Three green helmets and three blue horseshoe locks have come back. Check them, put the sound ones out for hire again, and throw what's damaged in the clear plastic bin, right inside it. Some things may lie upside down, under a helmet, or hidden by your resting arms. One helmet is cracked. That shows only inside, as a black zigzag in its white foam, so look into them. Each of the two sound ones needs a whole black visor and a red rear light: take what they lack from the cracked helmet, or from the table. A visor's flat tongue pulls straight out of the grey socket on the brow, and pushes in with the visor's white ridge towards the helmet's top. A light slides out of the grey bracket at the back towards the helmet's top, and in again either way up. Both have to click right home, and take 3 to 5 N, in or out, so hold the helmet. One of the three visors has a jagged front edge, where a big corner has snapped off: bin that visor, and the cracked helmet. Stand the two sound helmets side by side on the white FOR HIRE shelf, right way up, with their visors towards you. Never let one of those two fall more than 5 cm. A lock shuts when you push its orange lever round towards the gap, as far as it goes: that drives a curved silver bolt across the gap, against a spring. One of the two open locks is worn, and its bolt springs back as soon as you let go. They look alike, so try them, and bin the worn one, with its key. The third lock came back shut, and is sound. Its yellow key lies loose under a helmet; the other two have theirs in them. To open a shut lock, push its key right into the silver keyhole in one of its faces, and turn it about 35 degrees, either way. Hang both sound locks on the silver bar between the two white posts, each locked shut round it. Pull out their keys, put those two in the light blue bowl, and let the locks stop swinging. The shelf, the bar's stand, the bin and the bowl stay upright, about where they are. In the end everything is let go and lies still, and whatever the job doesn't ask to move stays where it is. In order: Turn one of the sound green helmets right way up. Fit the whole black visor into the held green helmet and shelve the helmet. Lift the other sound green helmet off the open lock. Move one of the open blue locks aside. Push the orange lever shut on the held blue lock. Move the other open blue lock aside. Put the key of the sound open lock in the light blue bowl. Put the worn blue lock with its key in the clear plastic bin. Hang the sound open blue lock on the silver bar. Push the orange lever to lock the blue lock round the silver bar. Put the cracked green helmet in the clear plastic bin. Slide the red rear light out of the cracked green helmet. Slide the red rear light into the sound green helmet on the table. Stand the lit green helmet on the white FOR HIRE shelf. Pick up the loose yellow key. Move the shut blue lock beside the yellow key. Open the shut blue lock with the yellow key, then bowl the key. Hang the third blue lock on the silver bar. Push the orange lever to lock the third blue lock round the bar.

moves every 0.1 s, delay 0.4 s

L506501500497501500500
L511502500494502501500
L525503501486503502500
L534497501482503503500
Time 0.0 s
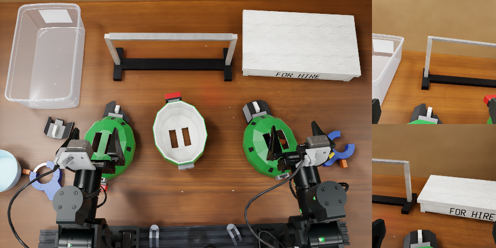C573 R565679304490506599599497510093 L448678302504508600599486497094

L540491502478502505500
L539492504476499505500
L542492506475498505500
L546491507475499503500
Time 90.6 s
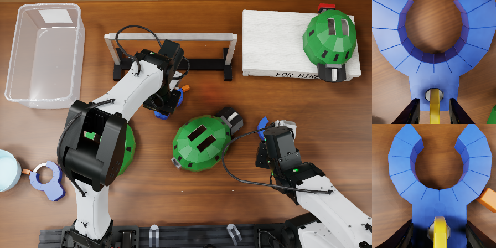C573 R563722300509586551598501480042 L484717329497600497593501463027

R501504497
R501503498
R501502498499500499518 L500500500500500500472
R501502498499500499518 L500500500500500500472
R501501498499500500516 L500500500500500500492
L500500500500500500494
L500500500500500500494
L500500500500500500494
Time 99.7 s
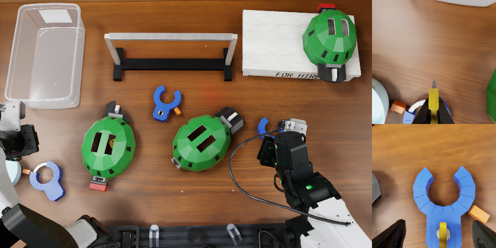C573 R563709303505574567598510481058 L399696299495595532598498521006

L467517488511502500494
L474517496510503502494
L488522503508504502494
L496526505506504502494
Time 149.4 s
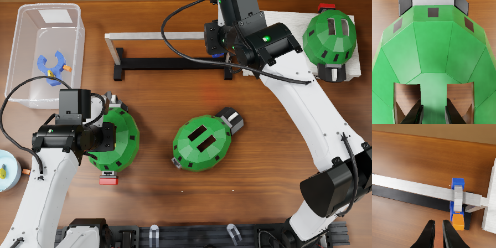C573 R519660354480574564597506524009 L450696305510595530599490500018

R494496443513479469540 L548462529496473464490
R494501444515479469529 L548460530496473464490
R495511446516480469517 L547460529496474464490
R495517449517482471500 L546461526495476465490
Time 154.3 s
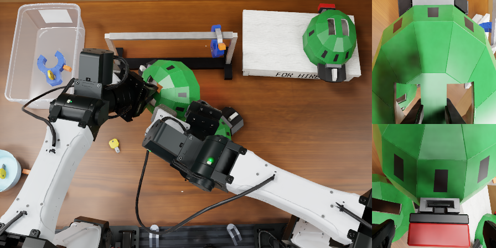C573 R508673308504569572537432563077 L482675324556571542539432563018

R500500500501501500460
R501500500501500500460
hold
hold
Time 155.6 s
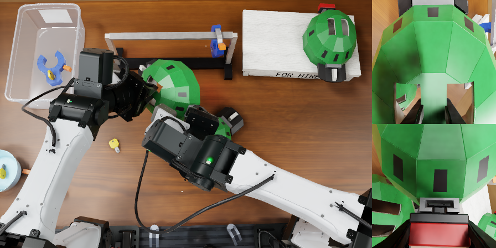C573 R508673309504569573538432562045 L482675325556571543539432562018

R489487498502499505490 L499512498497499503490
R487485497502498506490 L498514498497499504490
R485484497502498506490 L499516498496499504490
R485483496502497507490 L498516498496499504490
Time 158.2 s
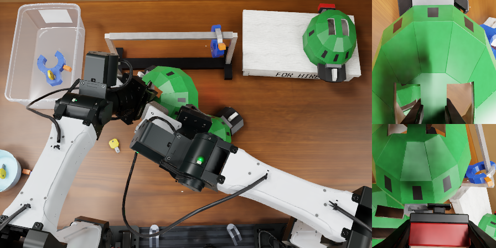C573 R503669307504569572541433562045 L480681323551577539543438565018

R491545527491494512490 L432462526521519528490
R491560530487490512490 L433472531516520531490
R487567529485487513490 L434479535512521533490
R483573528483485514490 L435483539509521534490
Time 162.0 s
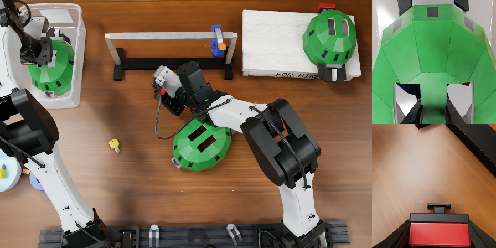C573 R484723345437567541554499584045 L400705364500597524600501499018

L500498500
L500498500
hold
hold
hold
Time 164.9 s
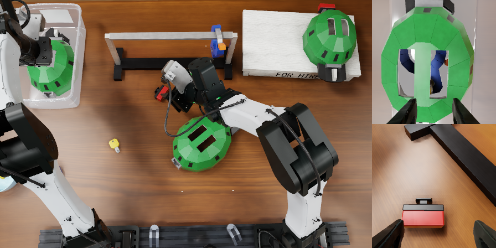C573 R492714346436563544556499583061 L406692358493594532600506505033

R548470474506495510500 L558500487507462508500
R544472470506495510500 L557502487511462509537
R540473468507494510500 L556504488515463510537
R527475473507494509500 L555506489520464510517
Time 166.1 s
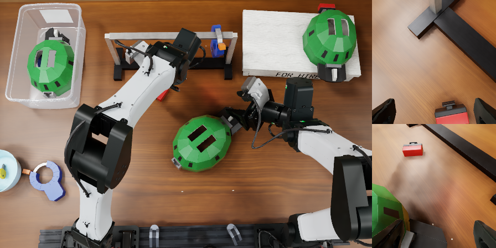C573 R535705329426550545556507583061 L476703345455583533567507574069

R499494499 L503497510508496501500
R499498500 L504496509507498501500
L504497508506499501500
L504497508505500501500
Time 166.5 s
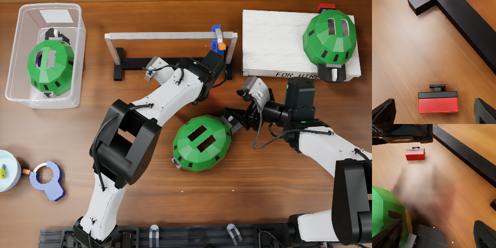C573 R534703329425548545554506584061 L483710342446576536555500583069

L505498507504500501500
L504498505503500501500
L504499503
L502500501
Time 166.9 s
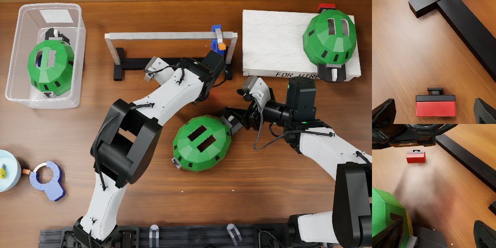C573 R534702329425547546554505584061 L482710343445575537554498584069

hold
hold
hold
hold
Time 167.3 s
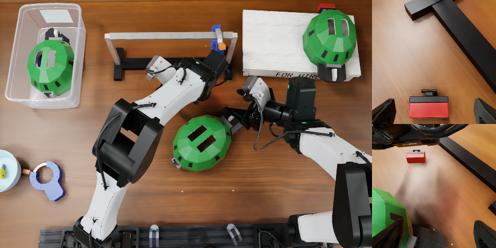C573 R534702329425547546554505584061 L483710344445574539554496584069

L500504500
L500507499499500500500
L499515497497499502500
L498522495495499503500
L498526495495499503500
L498525496495500502500
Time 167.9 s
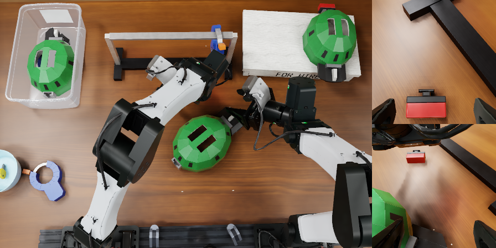C573 R534702329425547546554505584061 L484710345445573540554495584069

L499518497496500502500
L499514497497500501500
L499507497
L500503498
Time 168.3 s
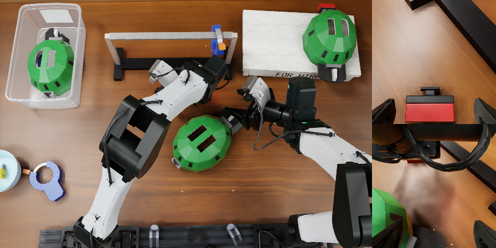C573 R534702329425547546554505584061 L483717344442573536553500585069

L500501498
L500501498
L500501498
L500501498
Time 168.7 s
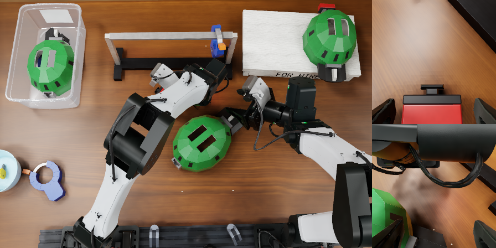C573 R534702329425547546554505584061 L483721344441573534553503585069

L500501498
L500501498
L500501498
L500501498
L500501498
L500501498
hold
L499501499499500500460
L499500499499500500460
L499500499499500500460
L499500500500500500460
L499500500500500500460
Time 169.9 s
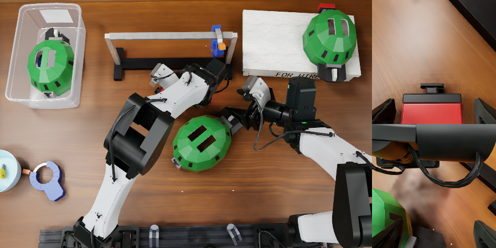C573 R534702329425547546555505584061 L483721344441574534553503585059

L499500499500500501460
L499495500501500500490
L500491501
L501481499503503498490
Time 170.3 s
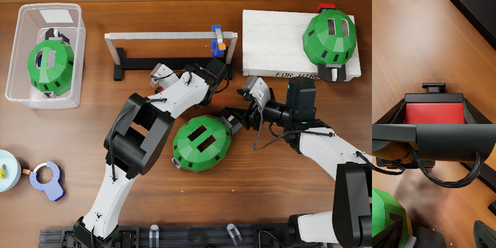C573 R534702329425547546555505584061 L483721343442574534553503585046

L503472498505507497490
L504467489505518499490
L507463483504528500490
L506464472501536505490
L504468466499540508490
L503472462498543510490
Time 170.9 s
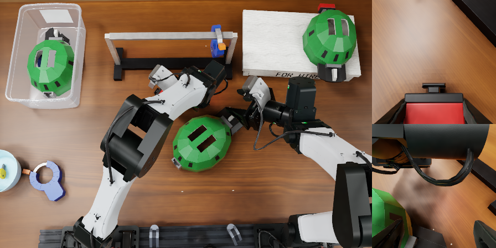C573 R534702329425547546555505584061 L483720342444574537556500583046

L503474459498544511490
L504475458498545512490
L506477457498546511490
L508480456499546511490
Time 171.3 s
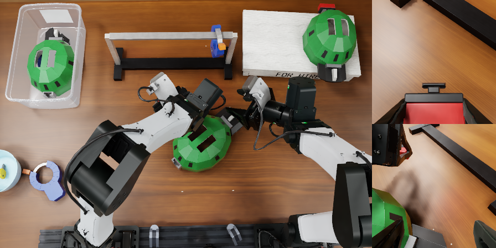C573 R534702329425547546555505584061 L485711333462572558580494560046

L509482455500546510490
L511487455500547509490
L512489455501547508490
L514494455501547507490
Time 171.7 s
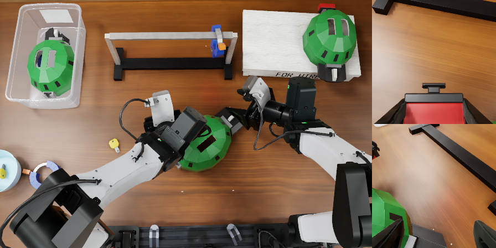C573 R534702329425547546555505584061 L485704319485570570598500521046

L515498454501547507490
L514507454500547507490
L515511456501546506490
L515517466501538505490
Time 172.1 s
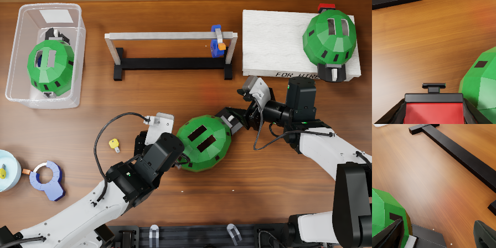C573 R534702329425547546555505584061 L486700304512570571597506477046

L514521475501530504490
L510518487501519502490
L507514495501512501490
L504507499500506500490
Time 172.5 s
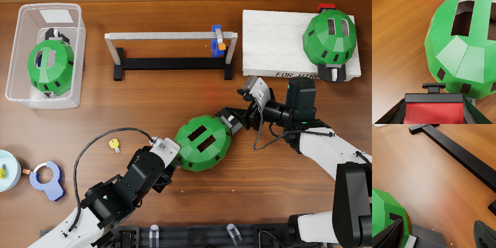C573 R534702329425547546555505584061 L488702291537571560578512438046

L502503499500504500490
hold
hold
hold
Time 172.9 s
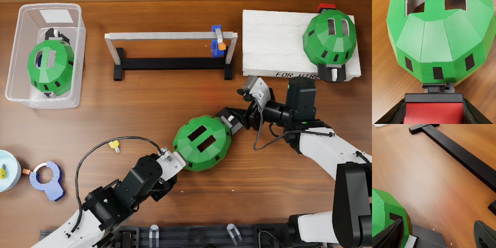C573 R534702329425547546555505584061 L491708287545573552564514425046

hold
hold
hold
hold
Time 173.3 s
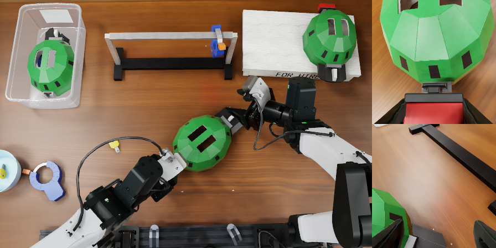C573 R534702329425547546555505584061 L491709286546573551563514423046

hold
L500501501
L500503502
L500505502500499500490
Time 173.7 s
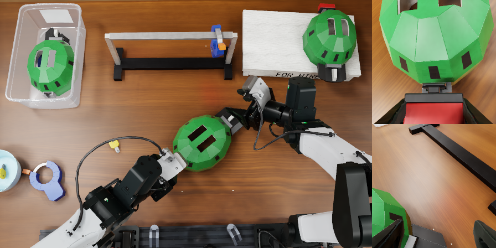C573 R534702329425547546555505584061 L492709287547573550562514423046

L500507501
L499507500
L499505499
L499503500
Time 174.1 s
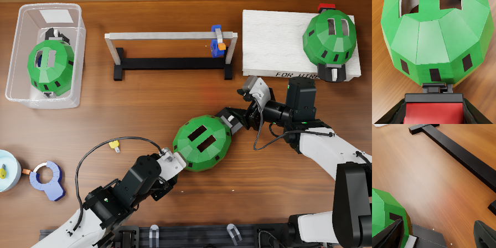C573 R534702329425547546555505584061 L492709287548571551562514423046

L499502500
hold
hold
hold
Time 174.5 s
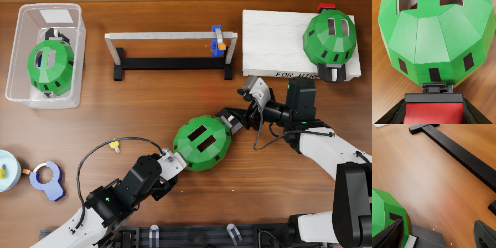C573 R534702329425547546555505584061 L492710287547572551562514423046

hold
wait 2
L499501500
L499501500499499500490
L499503499
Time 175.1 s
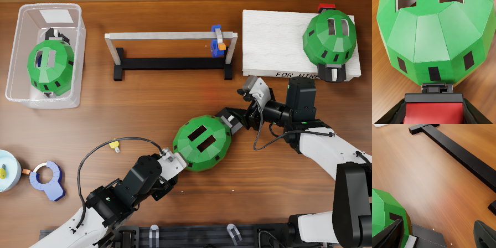C573 R534702329425547546555505584061 L492711287547572551562514423046

L499505499498499501490
L498506498
L498505498498500502490
L499503499
L499503499
L500502499
hold
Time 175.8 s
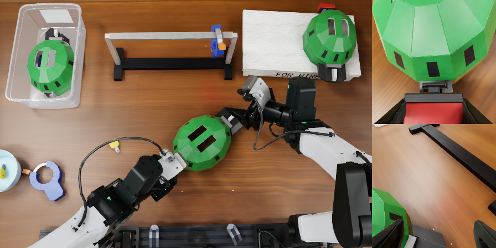C573 R534702329425547546555505584061 L491712287546574550562513423046

hold
L500502498
L501502497499501501490
L501503496
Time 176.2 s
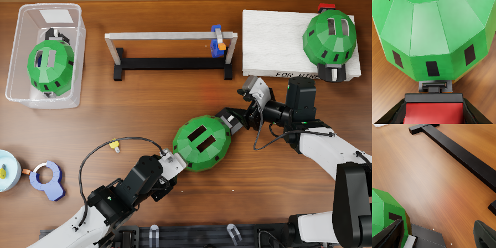C573 R534702329425547546555505584061 L491713287546574549562513423046

L501503496499501501490
L501502495
L501502496
L500502496
L500503497498501500490
L500504497497500498490
L500506498495499495490
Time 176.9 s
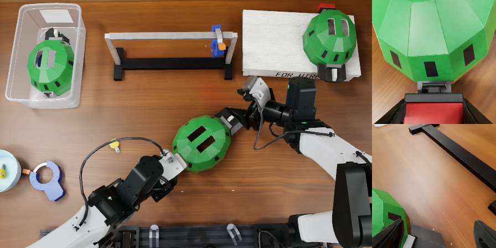C573 R534702329425547546555505584061 L491713286545574549562513423046

L500508499494498492490
L500510499493499492490
L500510498494499494490
L499512496495500497490
L497513494495500499490
L495514492495500501490
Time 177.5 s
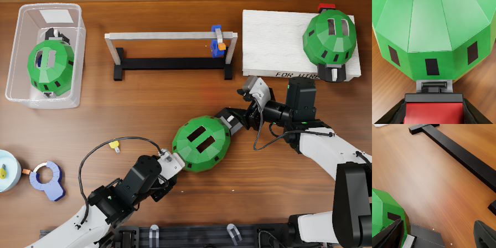C573 R534702329425547546555505584061 L491715286547574547564508424046

L492516490494500502490
L492516490494500503490
L491516489494500503490
L491516490494500503490
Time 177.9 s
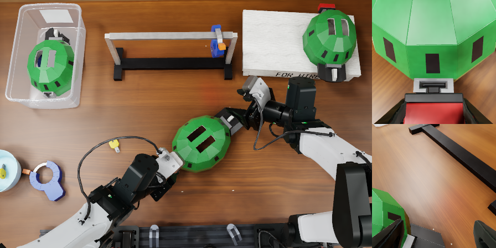C573 R534702329425547546555505584061 L491717286550574546565503424046

L491516490494500503490
L493514491495500503490
L494512492496500503490
L497507495498500501490
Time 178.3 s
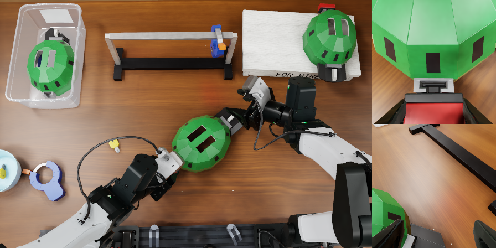C573 R534702329425547546555505584061 L491717286550574546565502424046

L500502498499500500490
L501500500500500499490
L501498501
hold
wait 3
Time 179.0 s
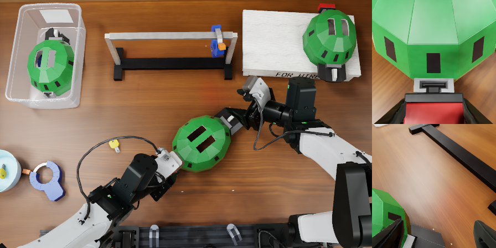C573 R534702329425547546555505584061 L491717287551573545565502424046

R498497497501496498500 L501500500500500499525
R495494494502492495500 L501500500500501499525
R488486489506482490500 L501500500500501499521
R482473489513473486500 L502499500
R475466487520465484500
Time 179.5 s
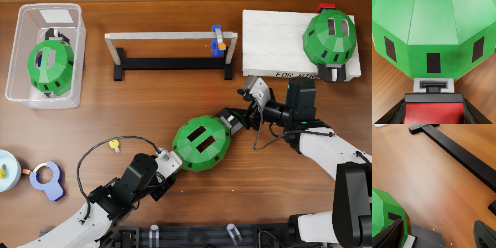C573 R534702329425548546555505584061 L491717287551573545565502424047

R473465486525461483500
R473469485526459482472 L499494499
R475474485526459482472 L497490498503500498500
R477479486525459482487 L494478496506499496500
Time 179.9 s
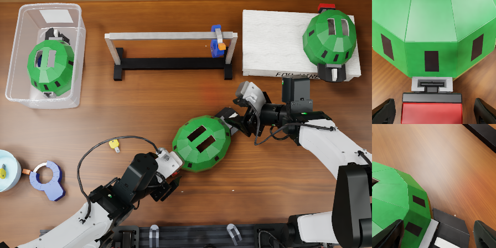C573 R532705323425558531545511589061 L491718286551574545565501424069

R478486486522460481500 L492470494508499494500
R478490485520460480500 L485470499504493495500
R479491485519461480500 L479473506499488496500
R483497489515466483500 L473478518493480498500
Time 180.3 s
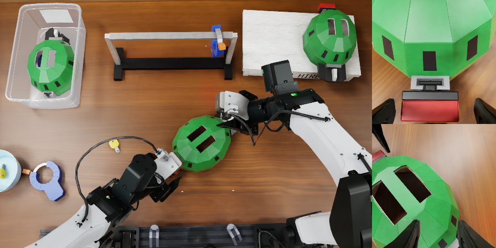C573 R522696313429570505501494600034 L491715285552573545565501424069

R487503493511471484500 L472475528490475499500
R494509499507480488500 L469479532487471500500
R497510502504487492500 L467486533485470501500
R500504504503493496500 L464489534485469501472
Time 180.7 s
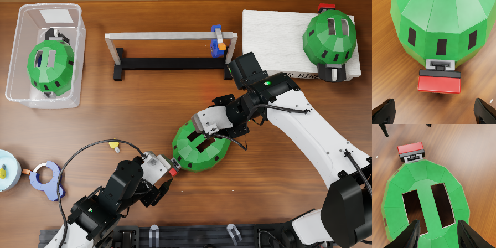C573 R514693305446583488458486590034 L484710284549572549571500430069

R499499503503496498500 L463491534485468502472
R498495503503496500500 L462492534485468503487
R498494502502497500500 L461492535485468504500
R498494502502497501500 L460493535485468505500
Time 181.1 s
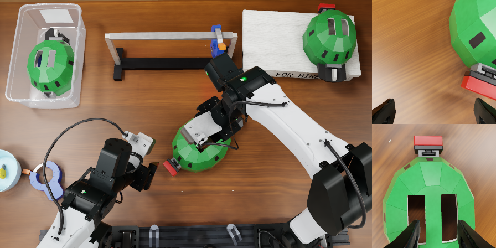C573 R512696303460590482440489579034 L473707292532582547589491455062

R497495502502497501500 L459494533486468505500
R498496501 L464500528487472506500
R498498500 L469504522487477506500
L480507514490485505500
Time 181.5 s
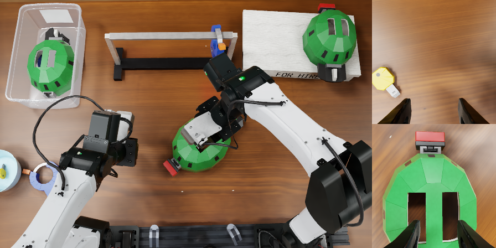C573 R512697304461590482439489579034 L461708301515593534599488489042

L487507510494491505500
L492501507498495504500
L493497507500497503500
L493494507502498503500
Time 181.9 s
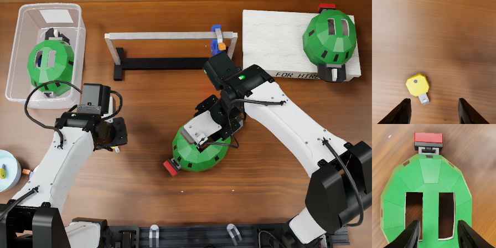C573 R511696304461590483437488577034 L452711307504598518598493518042

L494494507502498503500
L494494506501498503500
L494494506501498503500
L495495506501499503500
